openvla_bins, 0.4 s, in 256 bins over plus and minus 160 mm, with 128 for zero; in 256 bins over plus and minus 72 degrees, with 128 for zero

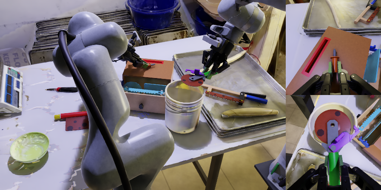R 274 -88 1276, -48 85 23, -60 -51 62, 25. L 9 -152 1468, 75 35 56, 27 61 -74, 14. Camera 966, -1 -77 -64

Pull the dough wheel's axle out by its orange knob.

128 128 128 128 128 128 1 128 128 129 128 128 128 104
